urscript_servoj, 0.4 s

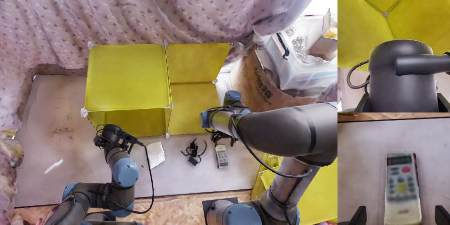R joints -86 -119 -122 -62 93 186, 339 -367 52, -56 3 -83, 6 100 -1, 87. L joints -98 -80 -157 3 115 31, 354 201 250, 59 32 -74, -32 -74 -58, 82. Camera 79 12 1113, 41 -9 -91, -10 -99 5
servoj([-1.5044, -2.0702, -2.1363, -1.0760, 1.6199, 3.2463]) # right
rq_move(1) # right
servoj([-1.7021, -1.3904, -2.7483, 0.0482, 2.0066, 0.5454]) # left
rq_move(17) # left

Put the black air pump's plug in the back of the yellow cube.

rq_move(0) # right
servoj([-1.7669, -1.6811, -2.6889, 0.4476, 2.0113, 0.3494]) # left
rq_move(134) # left
